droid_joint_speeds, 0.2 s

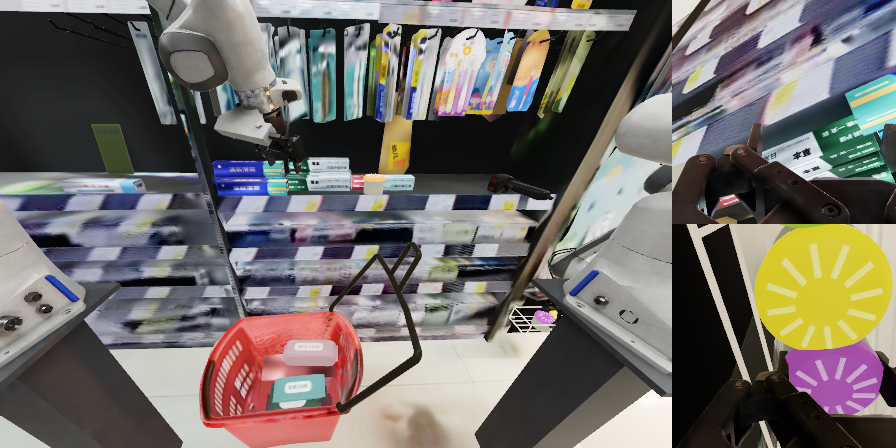R joints -70 100 13 -77 -15 166 -138, 302 -933 -534, 8 22 -97, -98 17 -4, 62. L joints -67 -3 8 -140 37 152 -60, 304 126 115, 41 -13 -90, 49 86 10, 88. Camera -306 2 268, 88 -3 -48, -2 -100 1

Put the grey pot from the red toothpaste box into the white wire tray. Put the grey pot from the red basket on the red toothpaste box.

[0.02, 0.00, 0.00, 0.02, 0.04, -0.05, -0.02, 0.75, 0.04, -0.20, 0.04, -0.25, 0.09, 0.09, 0.03, 0.00]
